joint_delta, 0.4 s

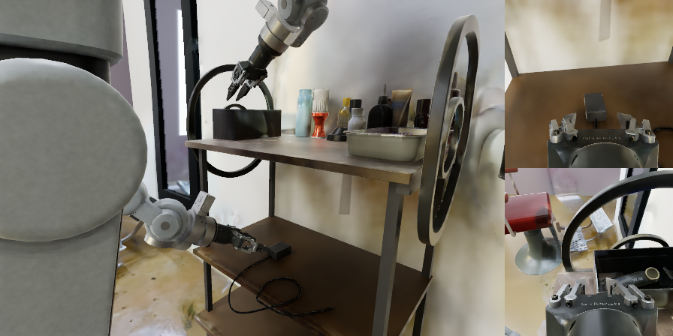R joints -150 -81 92 82 84 -12 -25, 442 242 124, -6 76 -64, 100 7 -1, 32. L joints 76 -77 0 -61 -19 -15 -16, 454 137 -291, 88 -11 -46, -13 -99 0, 67. Camera -17 -376 83, 64 74 -21, 76 -65 0

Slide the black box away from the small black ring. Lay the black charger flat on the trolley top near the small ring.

R481490521477473489481501 L477500531531479477484499
